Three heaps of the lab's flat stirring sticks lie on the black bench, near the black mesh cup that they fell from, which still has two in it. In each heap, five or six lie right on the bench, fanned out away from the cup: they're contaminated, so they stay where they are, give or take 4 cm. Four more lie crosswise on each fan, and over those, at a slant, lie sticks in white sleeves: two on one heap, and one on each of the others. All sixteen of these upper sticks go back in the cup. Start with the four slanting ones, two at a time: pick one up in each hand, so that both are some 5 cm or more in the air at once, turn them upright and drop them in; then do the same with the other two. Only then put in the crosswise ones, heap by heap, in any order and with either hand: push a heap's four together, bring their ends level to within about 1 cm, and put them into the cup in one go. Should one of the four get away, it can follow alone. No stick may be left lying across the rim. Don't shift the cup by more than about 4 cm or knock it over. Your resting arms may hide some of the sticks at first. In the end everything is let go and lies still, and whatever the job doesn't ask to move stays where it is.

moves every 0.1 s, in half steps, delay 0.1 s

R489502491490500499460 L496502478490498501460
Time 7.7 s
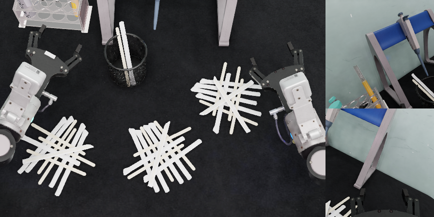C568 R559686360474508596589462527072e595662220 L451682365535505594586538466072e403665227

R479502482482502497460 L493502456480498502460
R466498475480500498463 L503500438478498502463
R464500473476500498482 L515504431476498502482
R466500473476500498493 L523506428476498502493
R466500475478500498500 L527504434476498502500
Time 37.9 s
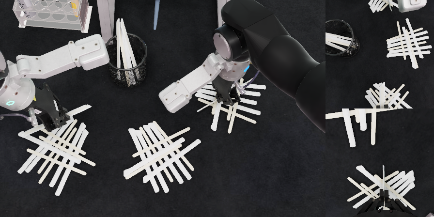C568 R534708341499600500447500585001e569605279 L457685321530595512533501406007e385611254

R485432509501508512500 L502468524505494486494
R481434510499512518500 L502470526505494486494
R473432510498516524500 L504472528505494484494
R479440512500514520500 L502476526505494486494
R473444514500514520500 L502476528505494486494
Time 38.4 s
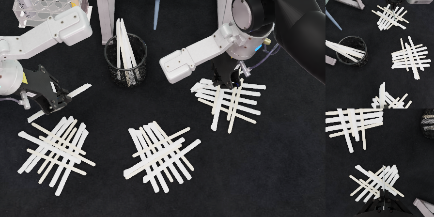C568 R529691343484599500458493590001e576598277 L459676328542589518537501407007e384611252

R465440515498516524500 L506474532505492484494
R473450514500512520500 L502480526505494488494
R471452516500514522500 L504480528505494486494
R461448519498518526500 L507476534505492482494
R471462516499514518500e502490498 L502484526505494488494
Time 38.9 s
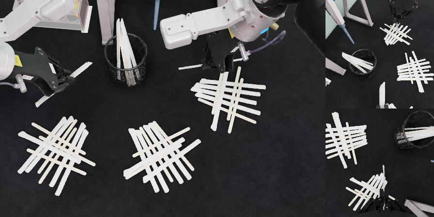C568 R521678346465594502472487595001e579596276 L461670335553581524542500409007e384612251

R469466516500514520500e502494498 L508484525505496488494
R460458521498518528500 L513478533507494481494
R454454526498522532500 L513476541506492477494
R456460525496522532500 L513480539506492477494
R454468522496520532500 L515482537506492479494
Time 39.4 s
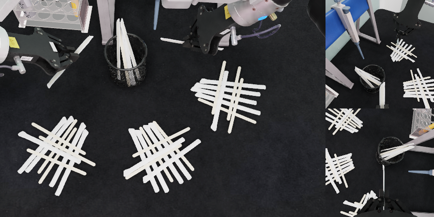C568 R511667352444582509492484598001e582597275 L464664344564570532546498411007e384614252

R456472525498522532500 L517484535506492479494
R458478521496522530500 L519486535506492479494
R457482519496520530500 L517490533506492479494
R459488517498520532500 L519492533506494477494
R463490517496520532500 L518494531506494477494
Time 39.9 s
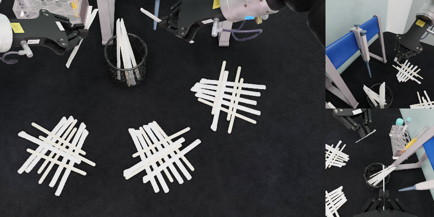C568 R500660359426564521517487598001e584603274 L468659353574554541551495414007e386618253

R465494515496520532500 L518496529506492479494
R467496517496522532500 L518496527506492479494
R473502510496520532500 L520500525506492477494
R475502510496520532500 L518502523506492479494
R486504503497512518500 L511506511501496488494
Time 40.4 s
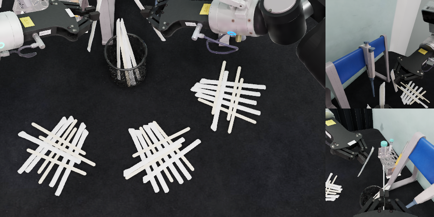C568 R492658364416541536538497592001e587613272 L474656361580535549555491417007e389624255

R488504501497510518500 L511504509501496488494
R489496509500514522500 L511500513505496484494
R490506503497512518500 L511506509503496488494
R490502501498512520500 L509508507503496488494
R492500503498514524500 L511502509505494484494
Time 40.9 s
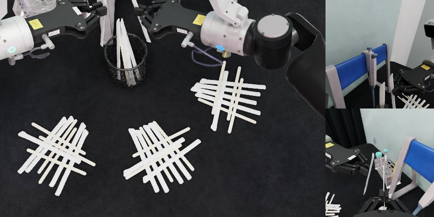C568 R489658365415526546549506587001e588621270 L476656364581524553557488419007e391628255

R494504500498514522500 L509508507503494486494
R496504502497512518500 L508508505503496488494
R494502500497512518500 L506506506503496488494
R496500500499508512500e497528490 L504506504501496492494
R494502494e498518494 L500506502
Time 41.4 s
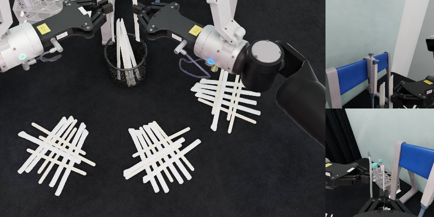C568 R488658366418513555557515581001e588627267 L479657366581512557558484420007e393632255

hold
hold
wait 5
R500512498 L500512496
R500524496 L502524494
R501542492 L501542490
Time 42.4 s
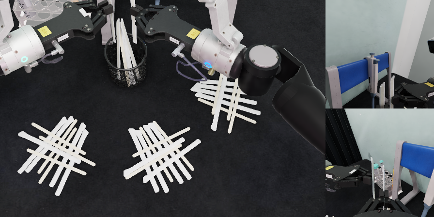C568 R488659366418511556557517581001e588630266 L479658366581511558559484421007e393633255

R501552488 L501552488
R501552488 L501554488
R499546490 L503548488
R500528494 L503530492
R502526494 L501526492
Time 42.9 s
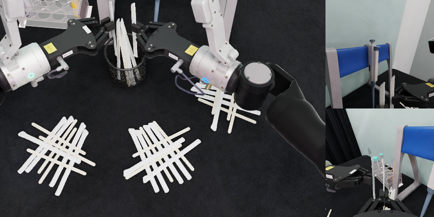C568 R488670364418511556557517580001e586634265 L479669364581511558559484421007e395637254

R502526494 L501524492
R502526494 L501526492
R500520496 L502520494
R500516498 L502518496
R500518496 L502518494
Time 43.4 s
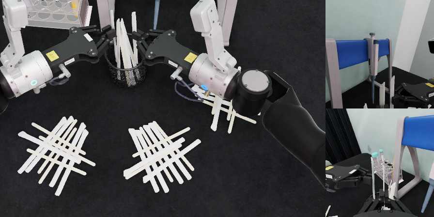C568 R488674363418511556557517580001e585636265 L479673363581511558559484421007e395639254

R502512496 L502512494
R502514496 L502512496
R502514498 L502514496
R502514498498498500522 L502516494498502500516
R500510498498498500522 L502512496498502500516
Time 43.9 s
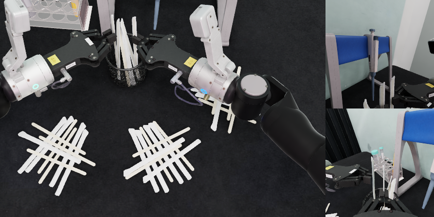C568 R488677362418511556557517581003e584638265 L479676362581511558559483421008e396640254

R502506500500500498516 L502506498498502500512
L502502498
hold
hold
hold
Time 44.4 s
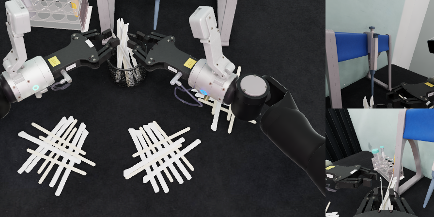C568 R488678362417512555556517581022e584638264 L479677362581511557558483421022e396640254

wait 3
R515490491500506500500 L489492489
R533478481502510500500 L476484478
R548474474502510498500 L473484462497500508500
R556474474502512498500 L476488450495500514500
R556474476502512498500 L484486447495502514500
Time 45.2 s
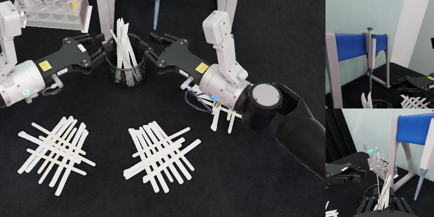C568 R494675359421512560562515577022e592636261 L476675357581514557558482421022e391637251

R558476477502510500500 L492494446491504519500
R563478481502512500500 L504500442488504523500
R561482485502512498500 L506498445490504521500
R559484485502510498540 L512502447492506523540
R565484489504512498540e537494459 L514510447490504527540
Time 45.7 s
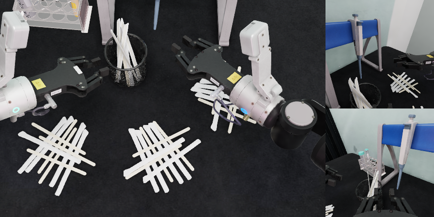C568 R512669354429513570571512569028e606631251 L475675342578535552559486420028e382628243

R560486491504512500537e529496462 L516508453490504523537
R560490491502514500519 L519510454490506521518
R566490493502514498508 L520514452488504525507
R556490494502512498500 L521510458492504523500
R558490496502512498500 L525510458492506521500
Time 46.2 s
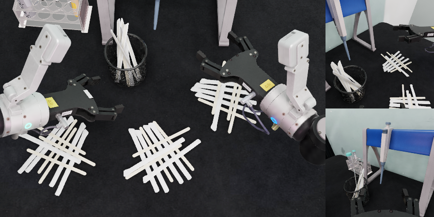C568 R528666352439512578579509561071e614627242 L479679330569558544559490420071e381624242

R564490495502514498500 L527520454486506525500
R556494498502512500500 L527512464489506519500
R552494496502512500500 L527512466492506521500e522516526
R564494497502514498500 L527522460486504527500e531520536
R550496500502510498500 L529514466489504517500
